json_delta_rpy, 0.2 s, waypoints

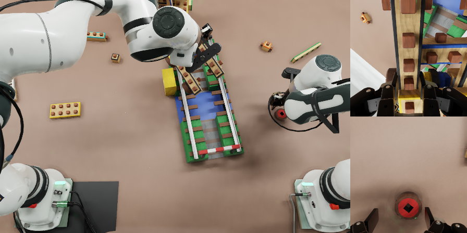R 308 -413 47, -1 0 -100, -24 -97 0, 76. L 465 -54 278, 46 -27 -85, -41 78 -47, 32. Camera -93 19 1035, 35 1 -94, 0 -100 -1

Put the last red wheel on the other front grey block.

{"right": {"position": {"x": -6.1, "y": -8.5, "z": -5.1}, "rotation": {"roll": -0.2, "pitch": -1.1, "yaw": -2.2}}, "left": {"position": {"x": 0.1, "y": -0.4, "z": -0.3}, "grip": 0.00}}
